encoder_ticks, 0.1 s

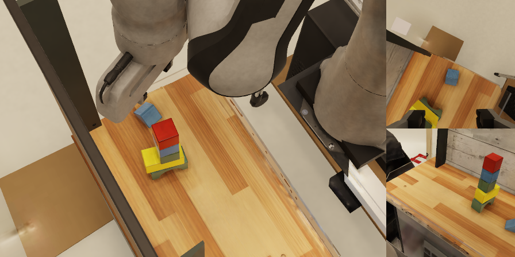R joints -23 -9 -5 -172 -2 165 81, 286 -151 143, 4 -1 -100, -89 -45 -3, 49. Camera 432 216 851, -20 -35 -91, -87 50 0
1783,1945,1988,96,2029,3926,2972,49

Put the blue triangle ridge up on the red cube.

1784,2177,1988,160,2033,4077,3067,57
